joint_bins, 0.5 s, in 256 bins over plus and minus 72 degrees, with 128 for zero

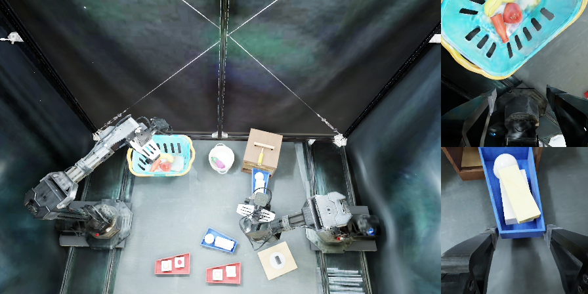R joints 8 20 31 -49 75 145, 111 -169 48, 78 -21 -59, -27 -96 -1, 52. L joints 47 -11 9 0 94 -3, 210 284 254, -2 2 -100, -66 -75 0, 62. Camera -222 7 1252, 43 -1 -90, 1 -100 2

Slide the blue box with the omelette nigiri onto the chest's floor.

117 126 134 120 121 126 47 128 128 128 128 128 128 255
